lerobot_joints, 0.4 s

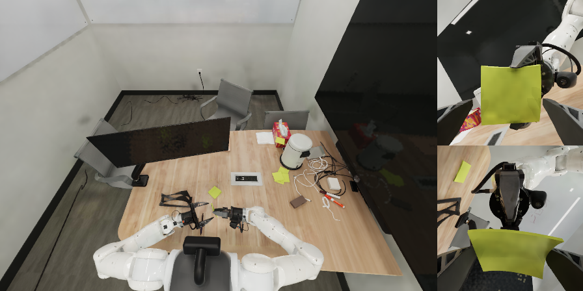R joints -61 -27 27 -104 -82 -21 -48, 318 -17 215, 5 100 4, -52 -1 86, 72. L joints 80 -28 -36 -109 -14 -43 -6, 315 19 209, 29 -94 17, -80 -34 -50, 79. Camera -68 -68 1246, 65 4 -76, 6 -100 -1
{"right_j1.pos": -61.3, "right_j2.pos": -27.3, "right_j3.pos": 27.4, "right_j4.pos": -104.4, "right_j5.pos": -82.3, "right_j6.pos": -20.8, "right_j7.pos": -47.9, "right_grip.pos": 91, "left_j1.pos": 79.6, "left_j2.pos": -28.0, "left_j3.pos": -35.8, "left_j4.pos": -109.4, "left_j5.pos": -13.7, "left_j6.pos": -43.1, "left_j7.pos": -6.3, "left_grip.pos": 99}

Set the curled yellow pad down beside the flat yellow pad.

{"right_j1.pos": -61.3, "right_j2.pos": -27.3, "right_j3.pos": 27.4, "right_j4.pos": -104.4, "right_j5.pos": -82.3, "right_j6.pos": -20.8, "right_j7.pos": -47.9, "right_grip.pos": 40, "left_j1.pos": 79.2, "left_j2.pos": -30.5, "left_j3.pos": -35.5, "left_j4.pos": -109.3, "left_j5.pos": -12.2, "left_j6.pos": -41.4, "left_j7.pos": -6.2, "left_grip.pos": 100}
